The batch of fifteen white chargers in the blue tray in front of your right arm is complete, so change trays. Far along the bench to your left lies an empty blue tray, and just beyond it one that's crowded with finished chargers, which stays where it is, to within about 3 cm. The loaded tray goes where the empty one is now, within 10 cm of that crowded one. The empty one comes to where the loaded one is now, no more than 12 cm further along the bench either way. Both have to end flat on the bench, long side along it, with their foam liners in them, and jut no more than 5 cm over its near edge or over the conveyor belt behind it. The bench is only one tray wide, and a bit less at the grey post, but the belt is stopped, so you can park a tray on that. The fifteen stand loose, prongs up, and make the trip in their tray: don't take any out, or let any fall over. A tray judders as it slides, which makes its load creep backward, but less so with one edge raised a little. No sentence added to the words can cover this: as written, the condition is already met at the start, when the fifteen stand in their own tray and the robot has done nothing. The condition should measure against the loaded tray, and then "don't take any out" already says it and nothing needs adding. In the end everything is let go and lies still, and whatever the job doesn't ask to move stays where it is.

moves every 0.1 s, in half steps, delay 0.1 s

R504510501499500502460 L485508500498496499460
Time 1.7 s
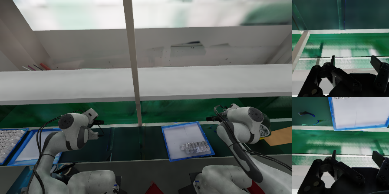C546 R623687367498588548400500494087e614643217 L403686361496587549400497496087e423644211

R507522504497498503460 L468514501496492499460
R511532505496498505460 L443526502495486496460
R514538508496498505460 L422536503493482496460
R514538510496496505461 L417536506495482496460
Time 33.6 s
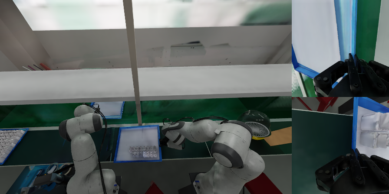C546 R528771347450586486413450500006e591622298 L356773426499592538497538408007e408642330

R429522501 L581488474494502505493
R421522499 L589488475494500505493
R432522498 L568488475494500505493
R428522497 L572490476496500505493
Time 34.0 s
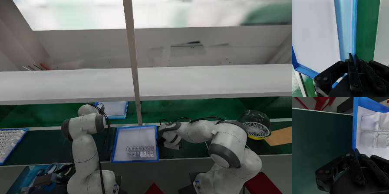C546 R522771347451586486413450500006e588623298 L368772427499593538497537407007e413640329

R425524498 L576490477496500507493
R420524496 L587492476496500507493
R430524497 L568492477496500505493
R426524494 L570492477498502506493
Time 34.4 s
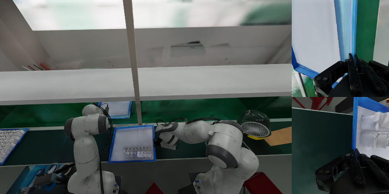C546 R514771347451586486413450500006e584624299 L381772427499593537497537407007e419638328

R424524496 L572490478498500506493
R418524494 L582490479498500506493
R430526496 L565490480498500506493
R426526494499502498493 L569490479498502506493
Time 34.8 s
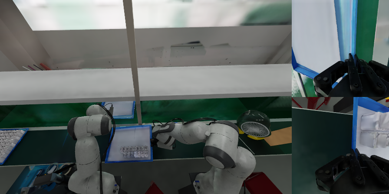C546 R508771347451586486413450500006e581625299 L392772427499593537497537407007e423637327

R425528494 L571490480498500506493
R418526494499504496493 L581490481498500506493
R429526493 L562490481498500506493
R423526491 L566490482500500506493
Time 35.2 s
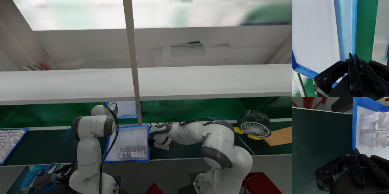C546 R501771348450586487413450501007e578627299 L404772427500593536497536407007e429637326

R419528490499502498493 L568490481500500506493
R413528490499502498493 L579490482500500506493
R425528492 L560490483500502506493
R423530491501502496493 L565490484500502506493
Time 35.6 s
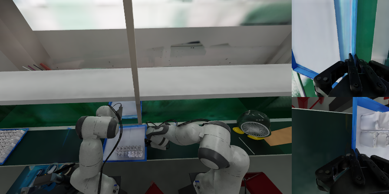C546 R494770348450586487414450503006e575628299 L416772427499593536497536407007e435637324

R419530490 L567490485500500506493
R414530488499504496493 L577490488500500506493
R424530487 L558492488500500506493
R419530486 L562494489500502506493
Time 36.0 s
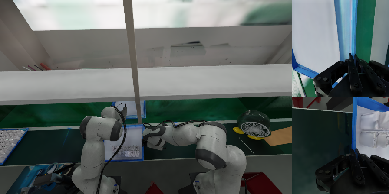C546 R488770348450586488414450504007e572630300 L427771426499593536497536407007e441637322

R412532488 L566498491500500506493
R414532486 L557498492500500506493
R404534485501502498493 L557508492500500506493
R402536485 L548514494500502506493
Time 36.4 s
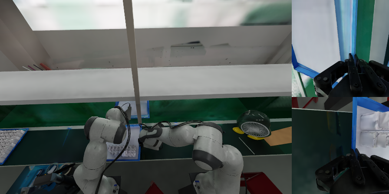C546 R480770348450586489414450505006e569633300 L437771426499593536497536407007e446637320

R417536485 L528514496502502507493
R422540487 L515522500504502507493
R428542489499500496493 L507530504505500506493
R438542490 L505526504505500506493
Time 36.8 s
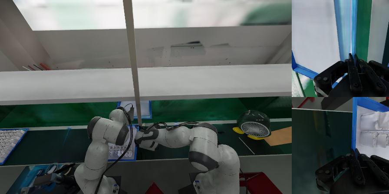C546 R473770348450586489414450505006e566635300 L441773425499593536497536407007e448638320

R449550489498498493493 L503530505505500504493
R460554486498496493493 L502528507505500504493
R467558486498496493493 L502528507505502504493
R471556485498496493493 L500522508505502504493
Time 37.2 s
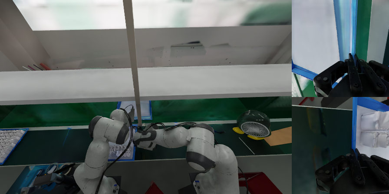C546 R470771349451586489413451504007e563637301 L442777424498593537498537407007e448640323

R472554483498494493493 L499520510507502504493
R474554484498494493493 L501520511507504504493
R474554484498494493493 L501522511505504504493
R474554484496494493493 L501522511505504504493
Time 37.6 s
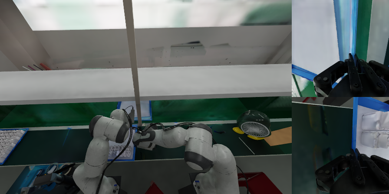C546 R470774349453587489412453503007e562638301 L442780424498592538498538408007e447641325

R474550482495494494493 L501516511505504504493
R475546480495496494493 L501512511503504503493
R473542479495496496493 L501506511503504503493
R473538477497496497493 L503504511503504505493
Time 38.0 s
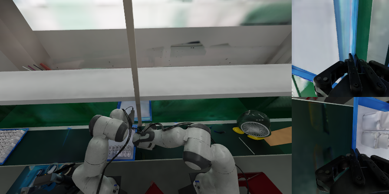C546 R470776350454588489411454502007e561640302 L442782424498592539498539408007e446642326

R473538477497496497493 L503504509503504505493
R473536477497496497493 L503504509503504505493
R475534478497496497493 L502504507503504505493
R479532479 L503502505
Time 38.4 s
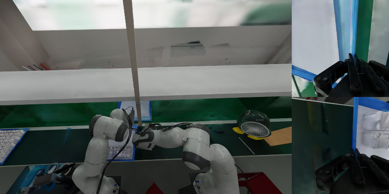C546 R469777349454588488411454502007e560641302 L442782425498592539497539408007e446643327

R482528482
R484524483
R489518488
R495510494
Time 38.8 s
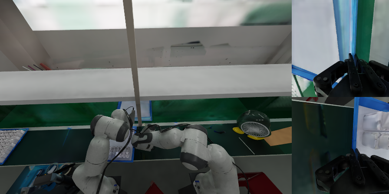C546 R467780347455588487411455502007e558642302 L442782426497592540496540408007e447644327

hold
R504498499
R504498499
R504498499
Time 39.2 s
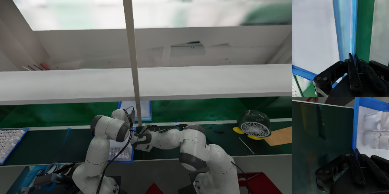C546 R466781347455589487411455501007e557644302 L442782426497592540496540408007e448644327

R504498499500500500517 L498498499500500500517
R504498499500500500517 L499498498500500500517
R504498499500500500517 L499500498500500500517
R513504500501500498508 L497500497501498498509
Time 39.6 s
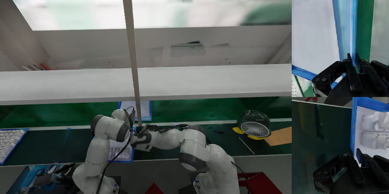C546 R464779347454588487411454501024e557644302 L443782426497591540494540409023e448644327

R519508499 L493502496
R519508499 L493502496
R520508498 L495502494
R518508497 L497502495
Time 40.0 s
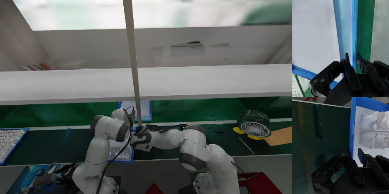C546 R465780347455588487411455501024e557643302 L442782426497591540495540409024e447644327

R511504497 L500500494
R506500500 L502500494
R502496501 L502500494
R505486504 L502484488
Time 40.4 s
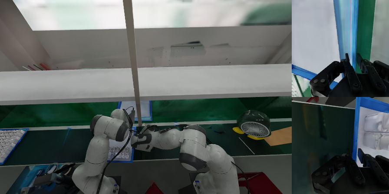C546 R467781347456589486410456501024e557643302 L442782426497591541496540409024e447644327

R511476505 L501468484
R524462511 L498440464495508503500
R533448514 L497416443489516507500
R549442525500504500500 L496414424482528511500
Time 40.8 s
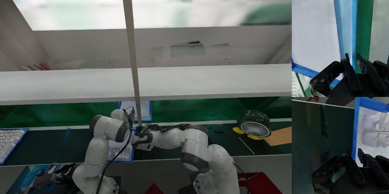C546 R469778348456589487410455500024e559641301 L441779425496591541494541409024e447641324

R562442531502504501500 L496420411477536514500
R571452540502506501500 L495434406475536513500
R578464547504506499500 L491446407473536513500
R564476538 L492460424478528510500
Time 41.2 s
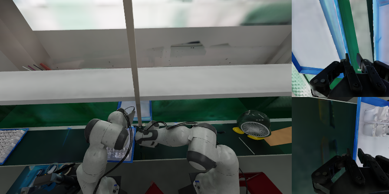C546 R479769355456589491410456501024e566635301 L440767415495594533471530409024e448632311

R562484542506502500500 L497464428478526510500
R563486548508502500500 L501466429478528512500
R553490545508502500500 L504470439480524511500
R557488553510504501500 L509472436480526511500
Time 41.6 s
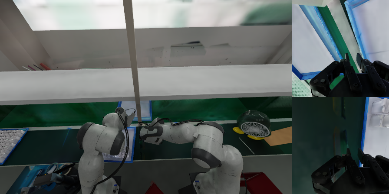C546 R487768361456590494410456501024e571632301 L439764407493596526458521412024e446627304

R560486558512504502500 L512476433479528513500
R549488551512504502500 L510480440482524511500
R555486554512504502500 L514482440482524511500
R555484559512506502500 L517484436479526513500
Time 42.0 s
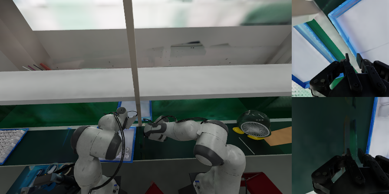C546 R498766369457590499410457501024e575630303 L441762398489598519442509419024e443624299

R549486552512506502500 L515486444482522511500
R551486559512506502500 L522490442482524511500
R554486564514506502500 L525492439481526513500
R543488557512506502500 L521494446484522512500
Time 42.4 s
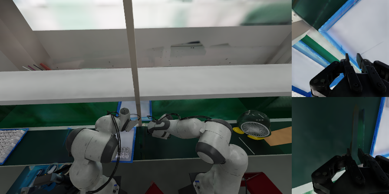C546 R506765376457590504410457500024e578629304 L445762391486598513431500427024e441622296

R545490566514506502500 L527496445483524514500
R544492574516508503500 L528500442483526516500
R536494567514506502500 L523500451485524514500
R533498577516506503500 L528502448483526514500
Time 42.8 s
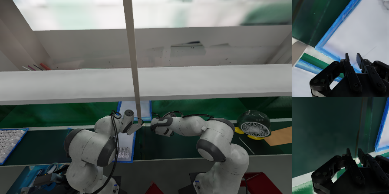C546 R515764385458590511410457500024e580628305 L451763382481598508421489440024e440621293

R530502586518508501500 L531504445483528516500
R519504581516508501500 L525500453485526516500
R507512594518508501500 L528502450485528516500
R498522604519508499500 L528502450482532518500
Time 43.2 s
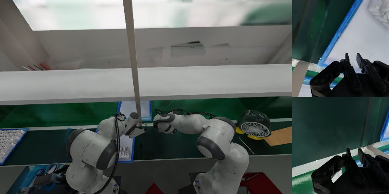C546 R521763394458589518410457500024e581629308 L457766374476597503414480452024e442621292

R491528598517508499500 L522502456484528518500
R483536604519508499500 L524504455485530521500
R478542608520510498500 L526506456485532523500
R476540599517508499500 L519504464487528521500
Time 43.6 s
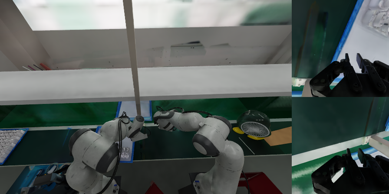C546 R522764404458587525410457500024e579632312 L462768366472596499410473466024e444622291

R474542601517508499500 L521504465487530521500
R472542598517508499500 L522502469487528523500
R474538592517508499500 L521500473487526521500
R474536584515508500500 L521498479490524520500
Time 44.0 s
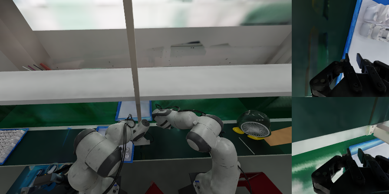C546 R521767415460586532409458499024e574638318 L468770358465594497408465483024e448623290

R475534574513508500500 L517498484492520519500
R478532564513508500500 L514496488492518519500
R481530557511506499500 L511496493493514517500
R482528547508506500500 L509494498495512515500
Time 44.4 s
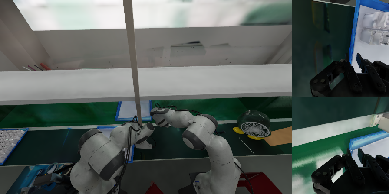C546 R519770424461584538409458499024e571643322 L472772352460591497409459497024e452624288

R485524537506504500500 L505492506497506511500
R485522535506504500500 L503490505497504511500
R485522535506504500500 L503490503497504511500
R487524536508504502500 L504490501497506511500
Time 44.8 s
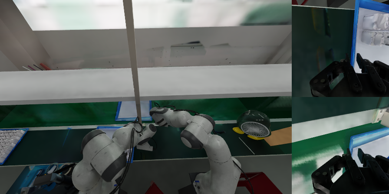C546 R518771427462583540409459499024e570646324 L473773351457590497410457501024e454625288

R486524538508504502500 L506492500497506511500
R488524532506504502500 L503492503499504510500
R489522528 L502490507499500510500
R489522522 L499488510500498508500
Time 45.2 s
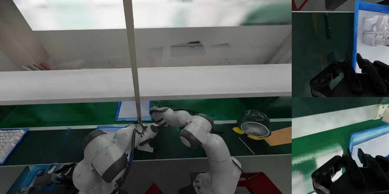C546 R518771429461582542409458499024e570647325 L474773349456590497410456505024e455625288

R488520517 L498488512500498508500
R489520515 L497488511500498508500
R489518515 L497488511500498508500
R492518514 L497490511500498506500
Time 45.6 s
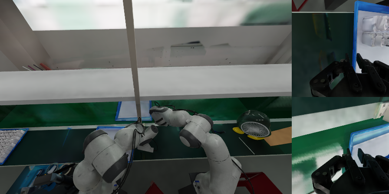C546 R517772430461582542409458499024e569648326 L474772349455589497411455505024e455625288

R495514511 L497494510
R498508508 L498496506
L497498503
R500496500
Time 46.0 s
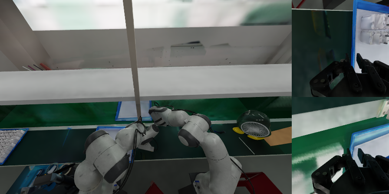C546 R517774432462582543409458500024e569651328 L474772351453588497412453504024e457626287

R501494496
R501494496
R502496494
R502496494
R502496494
R502496494
R502496494
R502496494
R502496494
R502496494
R502498494
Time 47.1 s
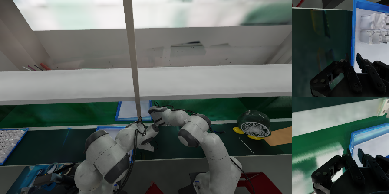C546 R516774432462581544409458500024e569651328 L474771351453588497412453504024e457626287

R502498494
R501500496
hold
hold
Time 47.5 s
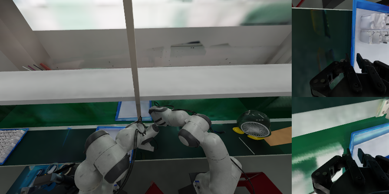C546 R517774431462582543409458500024e569650327 L474771351453588497412453504024e457626287

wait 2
R501506490500502500500 L493506496
R504510478500504500500 L488514492
R500520485 L480522492
R495524496 L477526493
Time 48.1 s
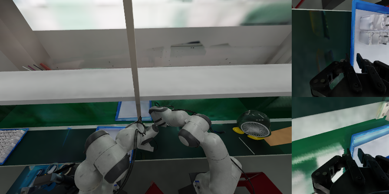C546 R517775429462582543409457501024e569650327 L472772350452588496412452504024e457626287

R491526510 L480528498
R488530517 L480530504
R484534524 L481530509
R481536530 L480532511
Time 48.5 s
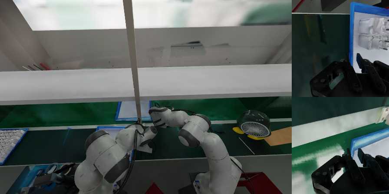C546 R516776428462582543410457501024e568651327 L469775348452588496412453504024e457626288

R477536533 L482532511
R477536533 L482532511
R479532533 L486528510
R482530530 L488526511
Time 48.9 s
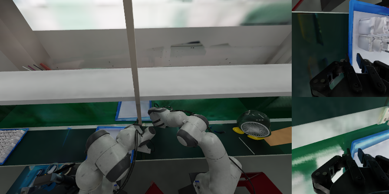C546 R514779429461582543410457500024e567653329 L467777348453588495412453504024e458627288

R487524528 L495522511
R491520524 L497518511
R491516522 L499516510
R494516521501506498500 L501514511
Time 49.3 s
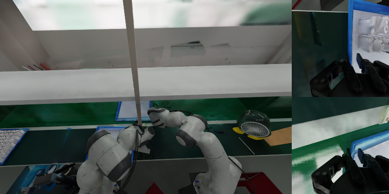C546 R513781430461582543410457500024e566656330 L466778348453588496412453504024e459627288

R494516521501506498475 L501514511502502499475
R495516517501504498475 L501514511502500499475
R497512511501502498479 L500512508502500499477
R498508506501502498489 L496508505502500501487
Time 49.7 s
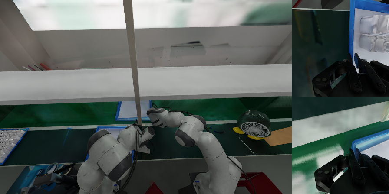C546 R512782432463582543409458501009e565657330 L466779349454589496411454504010e459627289

R499504504501500498493 L491506503501500502493
R499504504500500500493 L491506503501500502493
R499504504500500500493 L491506503501500502493
R497504503 L491506503
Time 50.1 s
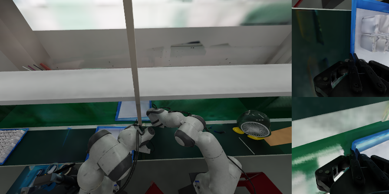C546 R512782432463582544409458502007e565658330 L467779349454589497411454504006e459628289

R497504503 L491506503
R499504504 L491506503
R499504504 L491506503
R499494504 L491496503
R499484504 L491486503
R499474504 L491476503
R499464502501500498493 L491466503
R500466500 L491466503
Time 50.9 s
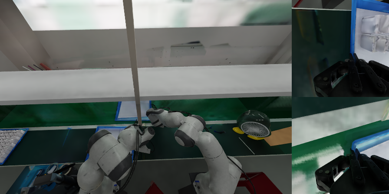C546 R512781433464582544409459502007e565658330 L467779349454589497411454504006e459627289

R503470497 L491466503
R504474493 L491468503
R507476492 L491468503
R507476492 L491472502
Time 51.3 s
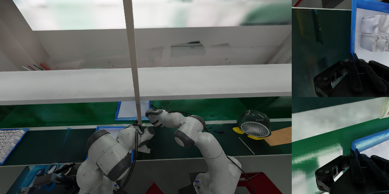C546 R511781434464582544409459502007e564658330 L466778349454589497411454503006e457626289

R507476492 L494480498
R507478492 L495490496
R507480492 L495498496
R507488490 L497504497
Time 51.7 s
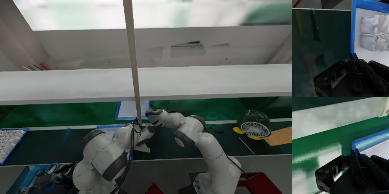C546 R511779434464582545409460502007e564657329 L466775349454589497411454504006e454625288

R507496492 L498506499
R504502493 L498504499
R501506496 L499504502
R499506498 L499504502
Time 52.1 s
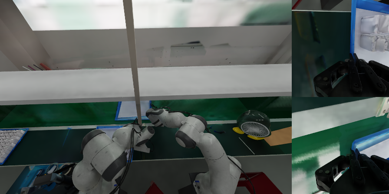C546 R512777433464582545409459502007e565655328 L466775349454589497411454504006e454625288

R498506499 L499504502
R498504501 L499504502
R498504501 L499504502
R499504502 L501504504
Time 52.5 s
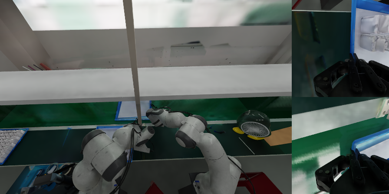C546 R512777432464582544409459502007e565655328 L466775349453588497412453504006e454625288

R499504502 L501502504
R499502502 L503502503
R499502502 L505500504
R499502502 L505500504
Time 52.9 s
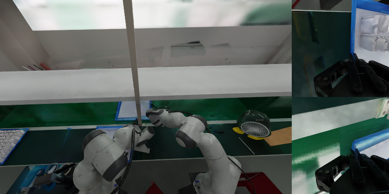C546 R512777432464582544409459502007e565655328 L465775349453588497412453504006e455625288

R499502502 L505500504
R499502502 L505508504
R499502504 L505514504
R499502504 L505520504
R499502504 L505526504
R499502504 L505522504
L505518504
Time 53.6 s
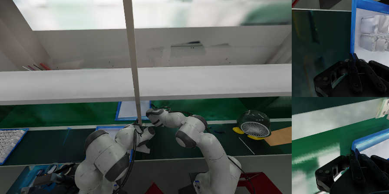C546 R512777432464582544409459502007e565655328 L465777349452588497412452503006e457626288

L503512503498500493518
L503508503498500493518
L503506503498500493518
L504506499497502495509
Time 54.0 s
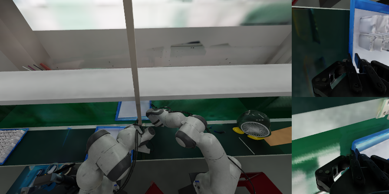C546 R512777432464582544409459502007e565655328 L465778349452587497413452503023e458627289

L509506497498502493500
L512506495
L510504495
L504504493
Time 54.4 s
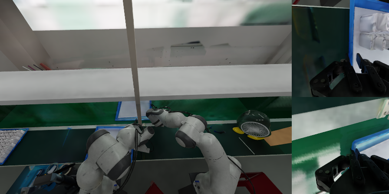C546 R512778432464583544409459502007e565655328 L465778350453588497412454504024e458627289

L502502494
L499502496
L497500495
L497500495
